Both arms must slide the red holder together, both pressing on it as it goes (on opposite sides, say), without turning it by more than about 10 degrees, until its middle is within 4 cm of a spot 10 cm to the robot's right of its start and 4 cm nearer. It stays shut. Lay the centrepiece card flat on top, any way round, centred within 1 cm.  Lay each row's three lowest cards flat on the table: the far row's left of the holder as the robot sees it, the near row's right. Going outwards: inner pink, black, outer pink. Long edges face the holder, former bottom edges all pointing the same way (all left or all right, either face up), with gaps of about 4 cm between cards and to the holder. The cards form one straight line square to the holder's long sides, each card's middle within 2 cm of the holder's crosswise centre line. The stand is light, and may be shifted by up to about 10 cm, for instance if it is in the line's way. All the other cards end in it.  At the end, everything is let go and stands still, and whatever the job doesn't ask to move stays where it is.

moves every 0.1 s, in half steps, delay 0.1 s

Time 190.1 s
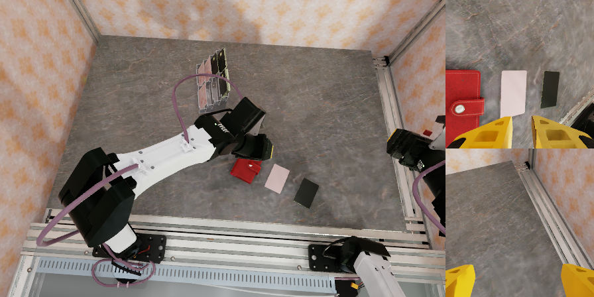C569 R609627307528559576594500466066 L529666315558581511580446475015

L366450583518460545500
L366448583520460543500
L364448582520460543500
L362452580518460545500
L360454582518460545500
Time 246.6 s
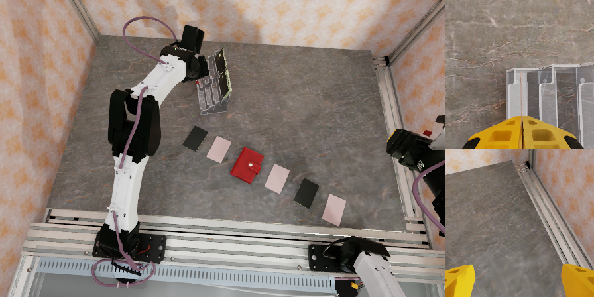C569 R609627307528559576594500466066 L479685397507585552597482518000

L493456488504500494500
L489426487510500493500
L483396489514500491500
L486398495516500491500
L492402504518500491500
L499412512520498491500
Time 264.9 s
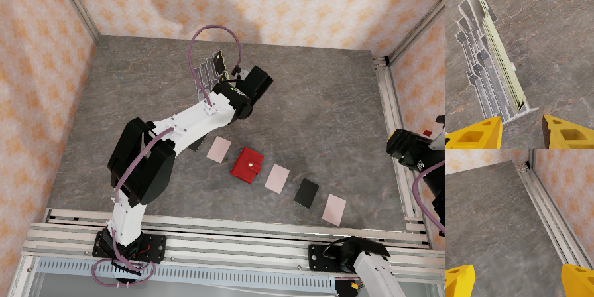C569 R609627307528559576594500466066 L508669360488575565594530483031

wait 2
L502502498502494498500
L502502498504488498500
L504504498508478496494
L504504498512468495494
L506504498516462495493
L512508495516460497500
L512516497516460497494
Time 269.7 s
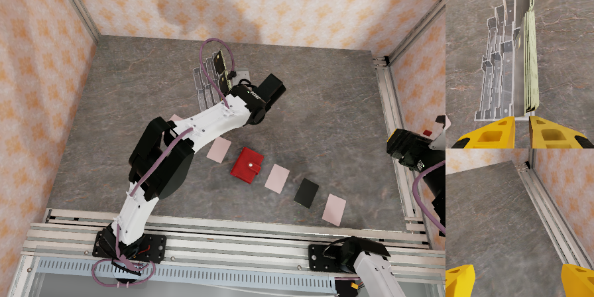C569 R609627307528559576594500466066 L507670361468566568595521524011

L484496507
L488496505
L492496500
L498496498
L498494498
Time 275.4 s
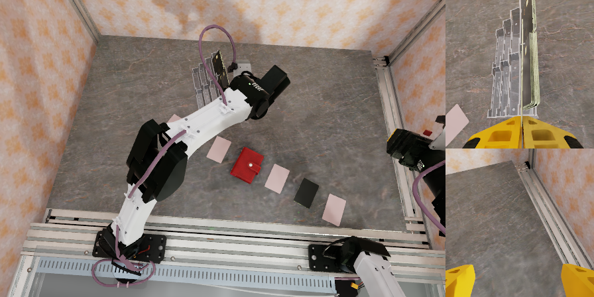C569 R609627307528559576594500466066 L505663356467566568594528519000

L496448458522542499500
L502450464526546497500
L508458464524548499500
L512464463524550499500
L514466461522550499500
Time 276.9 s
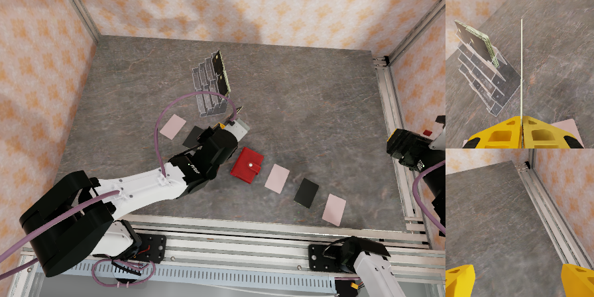C569 R609627307528559576594500466066 L504668331526549583571549449000

L531472480524562495500
L531474476524564495500
L533472472526564495500
L532472470526566495500
L532474468526566495500
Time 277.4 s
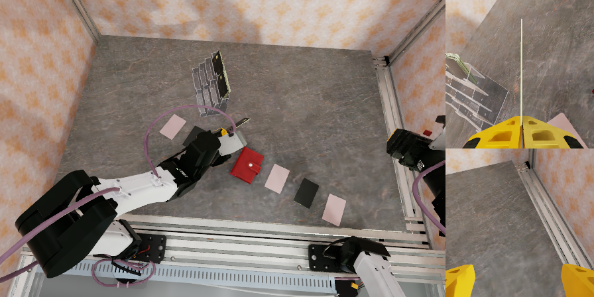C569 R609627307528559576594500466066 L506672328548546575550556434000

L530478466524566495500
L530486462524566497500
L530494458522568499500
L528502456520568501500
L524502455520568501500
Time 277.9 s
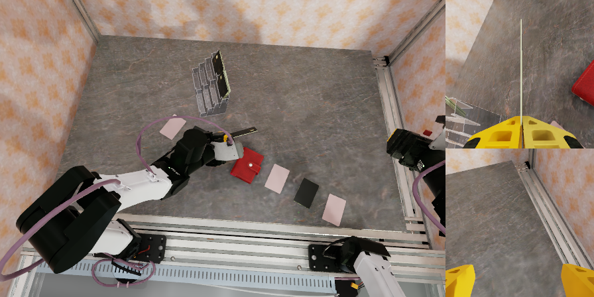C569 R609627307528559576594500466066 L509673325568543560525564427000

L523502453520568501500
L523502451520568501500
L523500451520568501500
L521498453520568501500
L522494457520568501500
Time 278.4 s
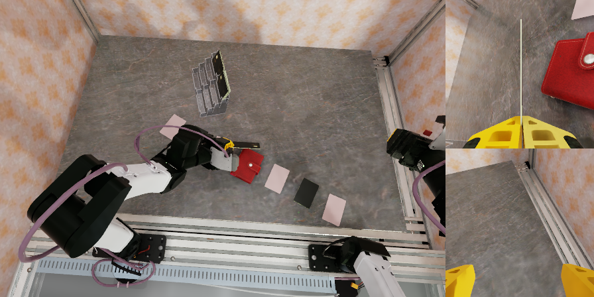C569 R609627307528559576594500466066 L510678320581544539496570429000

L520496457518568501500
L516498457514560499500
L510500455510552499500
L506498460504540498500
L502492468500528494500
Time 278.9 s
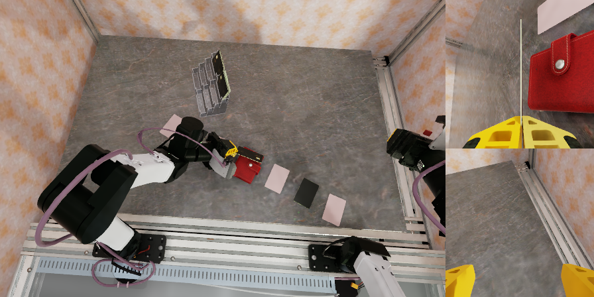C569 R609627307528559576594500466066 L513680316586546520473576440000

L501488476498520492500
L499486480496516492500
L499486482495514490500
L499484484495512490500
L501484484495512490500
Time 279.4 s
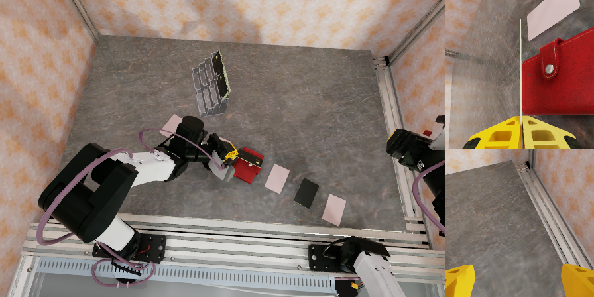C569 R609627307528559576594500466066 L513681315587546516471576442000

L503488484498510492500
L503490488498508494500
L502492492
L500494496
L500496500
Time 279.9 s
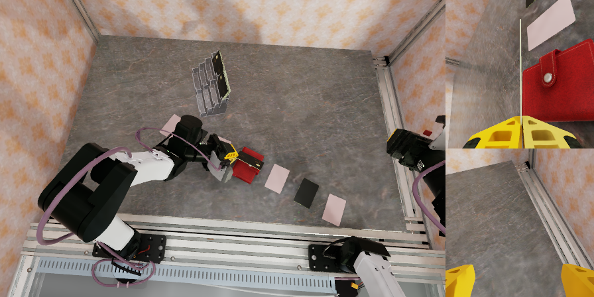C569 R609627307528559576594500466066 L513679313590543511471576442000

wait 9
L498508502
L498516504
L498524504
L500524504
L500530502
L498536502
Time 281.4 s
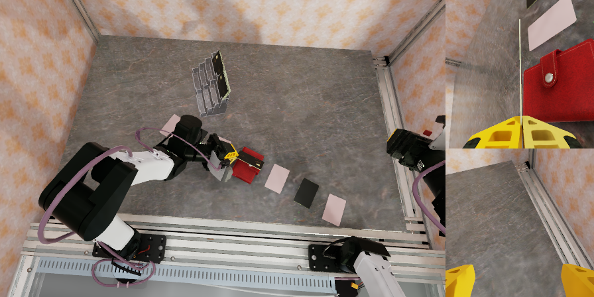C569 R609627307528559576594500466066 L513680314590543511471576442000

L498538502
L498540500
L498534498
L496530498
L496526496
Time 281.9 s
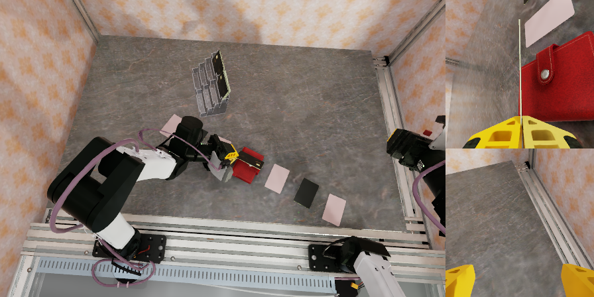C569 R609627307528559576594500466066 L514682315590542512471576442000

L496526494
L496526494
L496528492
L494524492
L496516494
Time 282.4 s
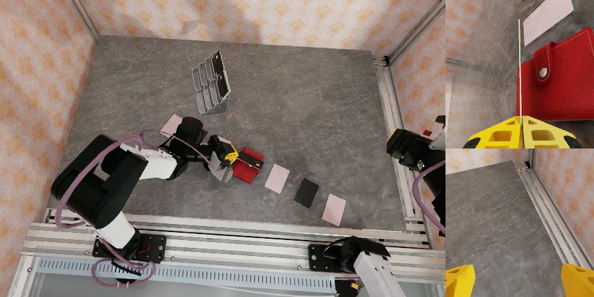C569 R609627307528559576594500466066 L513685314590543511471576442000

L498504498
hold
hold
hold
L500502500500500502514
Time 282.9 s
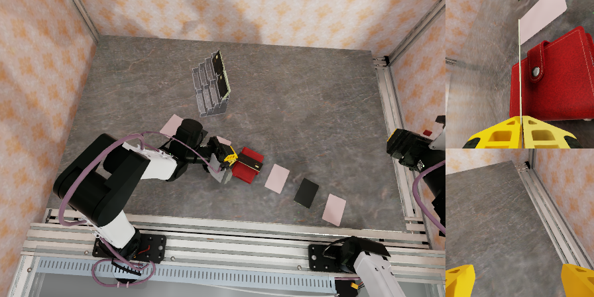C569 R609627307528559576594500466066 L513685314590543512471576442000

L500502500500500502510
L500502500500500502507
hold
hold
hold
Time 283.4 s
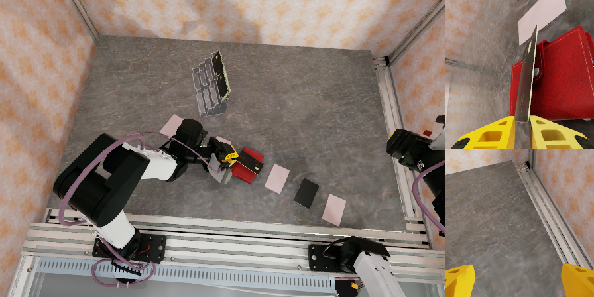C569 R609627307528559576594500466066 L513685314590543512471577443011

L496498494498498500505
L493492490498498500505
L487480477
L484464469
L486434473
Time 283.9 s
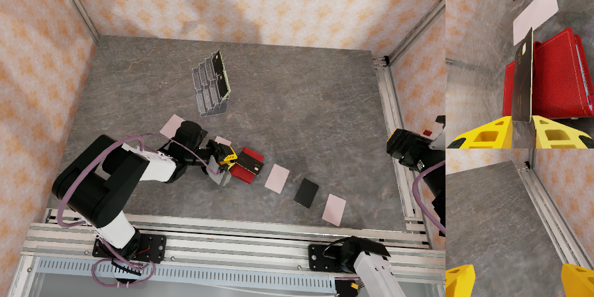C569 R609627307528559576594500466066 L511685311589544511470576442015

L493416480
L487400487
L479392489
L460382506494500502507
L441378515496502502507
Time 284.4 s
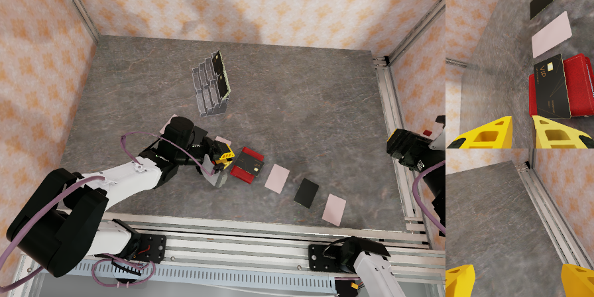C569 R609627307528559576594500466066 L508666310589542515472578444018

L425386514492504502509
L420394502490508501506
L419394492488512499509
L421390488490514497506
L425388484490516497508
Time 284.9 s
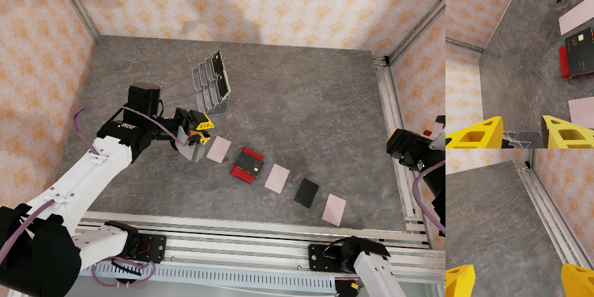C569 R609627307528559576594500466066 L490645321587544520473578443032

L435394482490512495505
L464436470486510493500
L490472460484510493500
L506488460484510493500
L508484471490508493500
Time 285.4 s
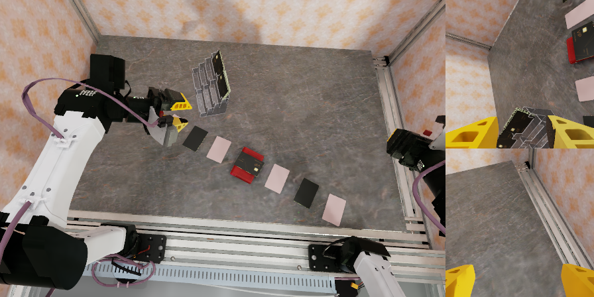C569 R609627307528559576594500466066 L481634321587546518472577443037

L509480479493508490500
L509478483495506490500
L507480488496506492500
L506484494498504494500
L504490496
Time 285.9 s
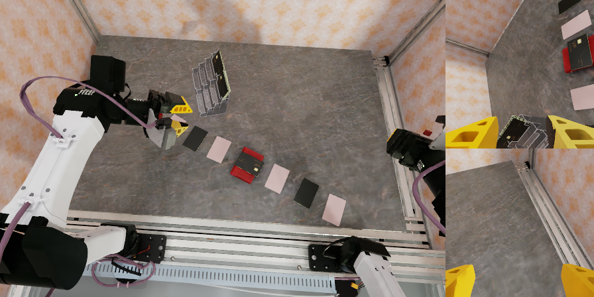C569 R609627307528559576594500466066 L482632319589543515473577442037

hold
hold
hold
hold
hold
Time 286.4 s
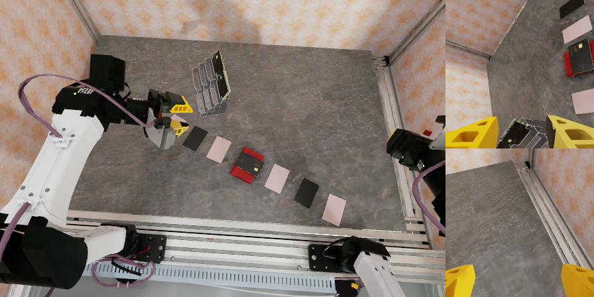C569 R609627307528559576594500466066 L482631319590542514473576441037

hold
hold
hold
hold
hold
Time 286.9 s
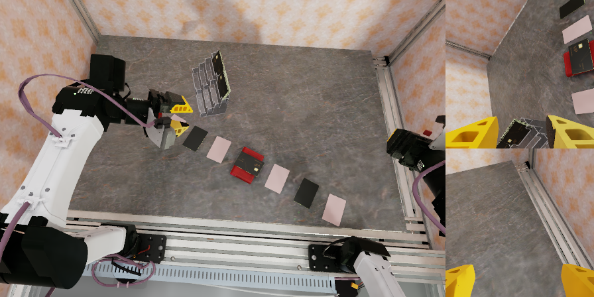C569 R609627307528559576594500466066 L482631319590542514473576441037

hold
hold
hold
hold
hold
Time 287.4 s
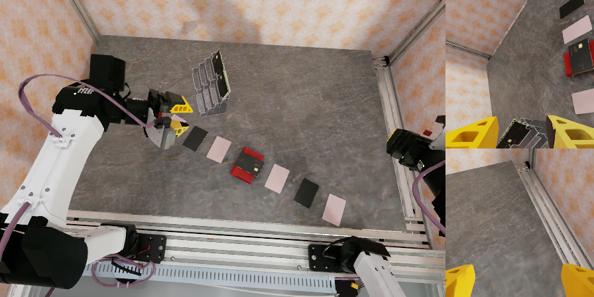C569 R609627307528559576594500466066 L482631319590542514473576441037

done
